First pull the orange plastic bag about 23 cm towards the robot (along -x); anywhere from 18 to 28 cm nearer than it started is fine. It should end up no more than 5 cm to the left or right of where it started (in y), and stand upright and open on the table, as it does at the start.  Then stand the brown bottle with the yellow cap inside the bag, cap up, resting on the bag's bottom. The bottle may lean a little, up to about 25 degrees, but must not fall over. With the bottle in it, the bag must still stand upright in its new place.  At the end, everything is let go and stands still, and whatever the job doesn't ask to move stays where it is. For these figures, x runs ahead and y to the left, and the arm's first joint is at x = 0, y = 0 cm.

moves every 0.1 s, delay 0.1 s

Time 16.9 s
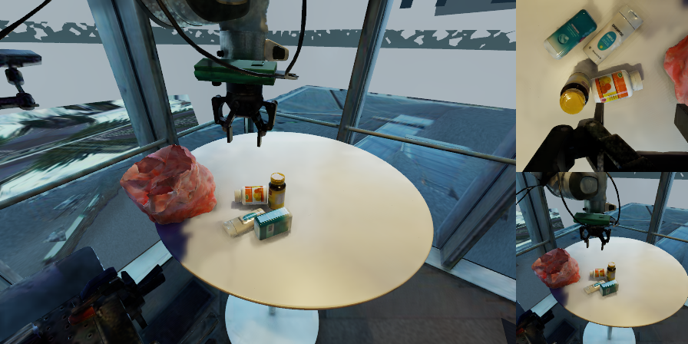C532 R492555366497600502402497521076e415451282

R537507508498498497500
R531508507498499498500
R526508507
R525508506
R523507505
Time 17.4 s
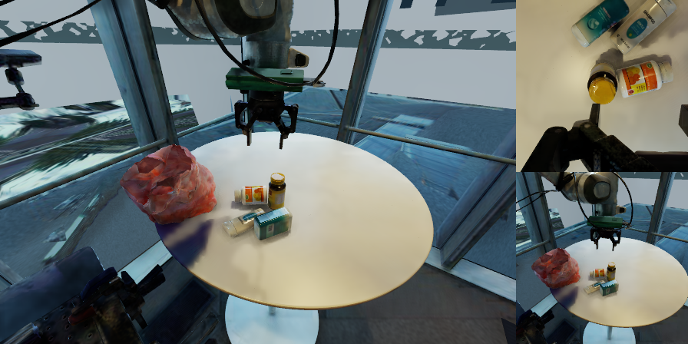C532 R503559369499600501402499520076e421455288

R520506504
R515504504
R513503504
R511503503
R511504503
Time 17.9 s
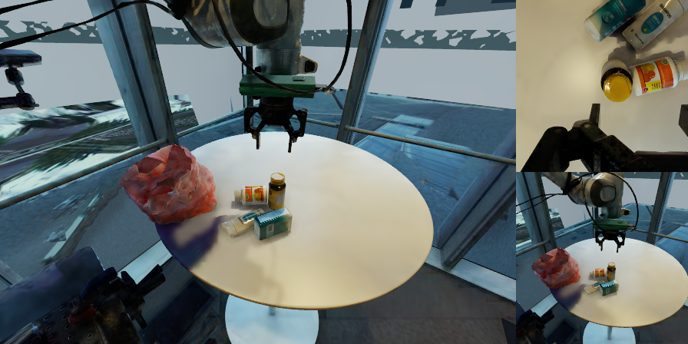C532 R508561370500600500402500520076e425457292

R511505502
R510504502
R507502502
R505500502
R504498502
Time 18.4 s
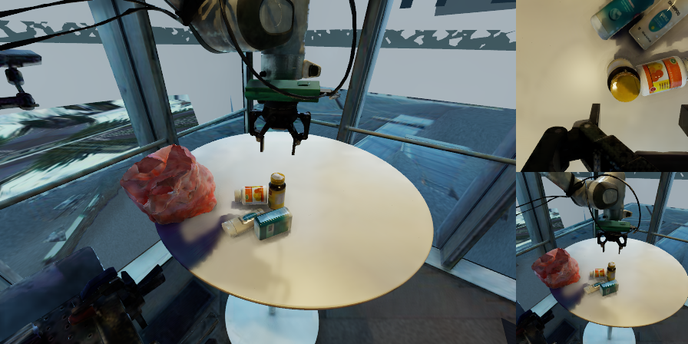C532 R510563370500600500402500520076e426458293

R503497501
R503498501
R502498500
hold
hold
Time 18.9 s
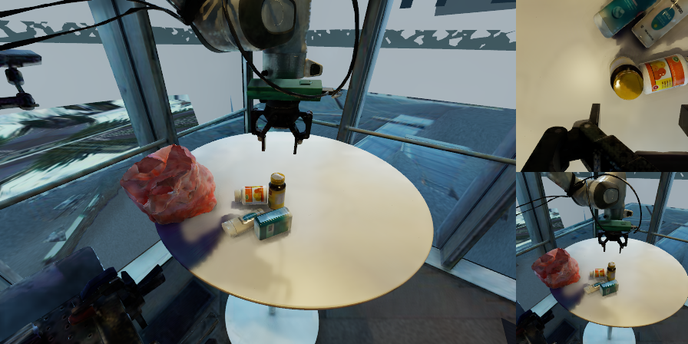C532 R511563370500600500402500520076e426458293

hold
R498500501
R498500500
hold
hold
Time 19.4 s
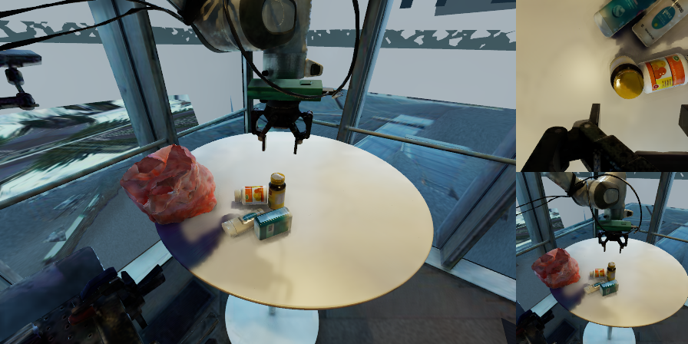C532 R511563371500600500402500520076e427459294

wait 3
R499508499
R499516498
R500529498
R501537498
R501534499
R501532500
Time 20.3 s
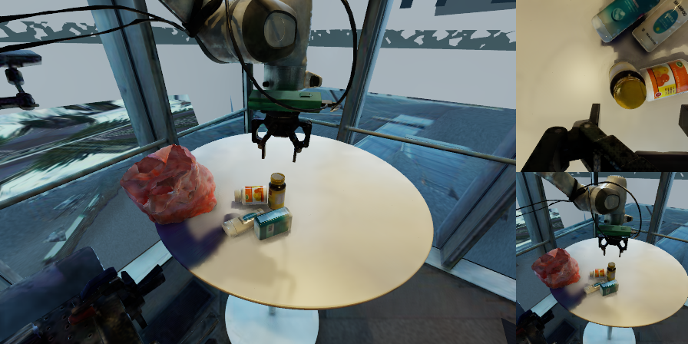C532 R511570370499600498402499520076e428460295

R500526501
R500522501
R500517501
R499515501
R499513501
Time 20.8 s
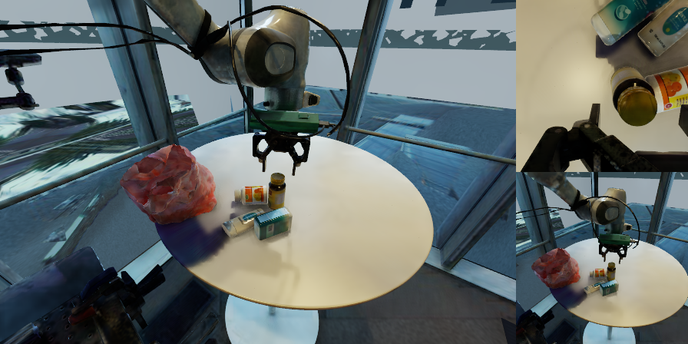C532 R511579369499600498402499520076e431463298

R499512501
R499509501
R499509501
R499510501503500499500
R499510501503500499500
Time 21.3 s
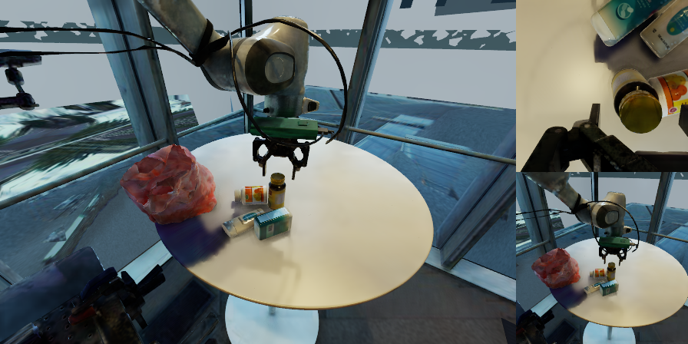C532 R511582369499600497402499520076e432464299

R498509501503500499460
R498506501503500499460
R498504502503500499460
R498502502503500499460
R499502502503500499460
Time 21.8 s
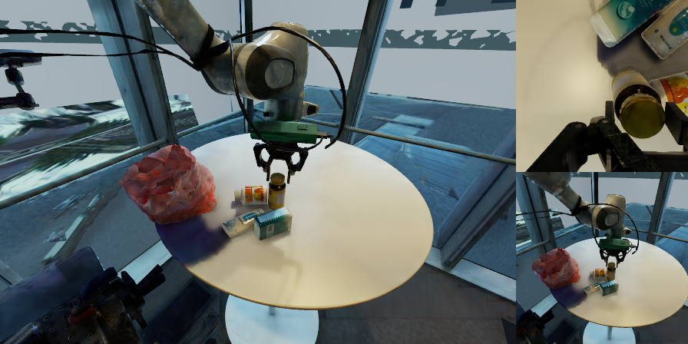C532 R511584369499600497402499520042e432464300

R499502501503500499460
R498502500502500499461
R498502499501500499461
R498502498501500499461
R498502498
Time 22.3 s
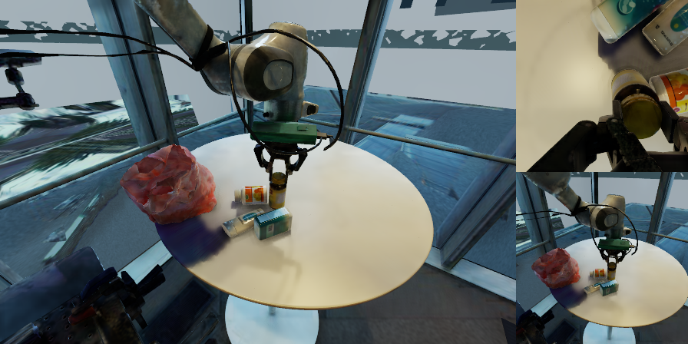C532 R512584370500600500402500520039e432464299

R498502499
R498502499
R499502499
R499502499
R499502499
R499502499
R499502499
R499502499
R499502499
R499502499
R499502499
R499502499
R499502499
R499502499
R499502499
R499502499
R499492499
R499482499499498501490
R498462499499497501490
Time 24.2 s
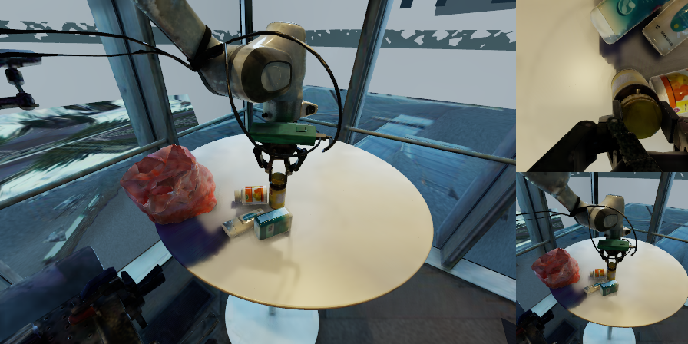C532 R511584370500600500402500520039e431463298

R498441499499496501490
R494420500500495500490
R495429500500496500490
R491425499499495499490
R481426497498491500490
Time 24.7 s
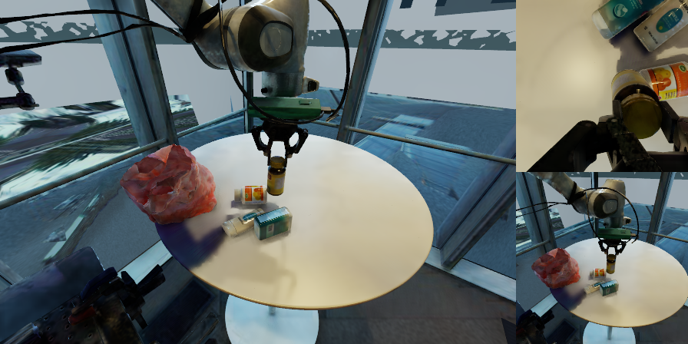C532 R510569370500600501401499515039e427459294

R473422496498486499490
R461423493498482499490
R452426490498480498490
R450440486497481497490
R451453484497483497490
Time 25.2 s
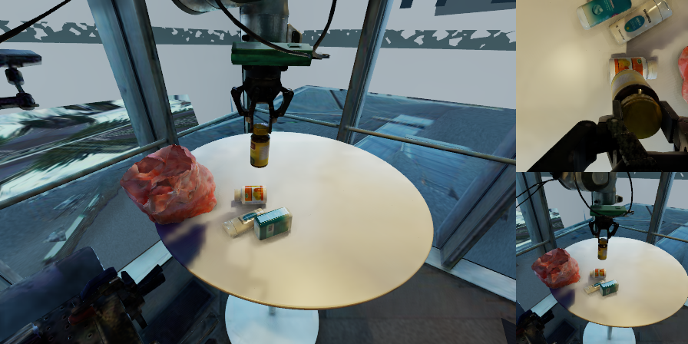C532 R495544371497600502400498494039e417452284

R454463482497485497490
R468472483497490497490
R468476483497492497490
R466478484497492497490
R460478484498492497490
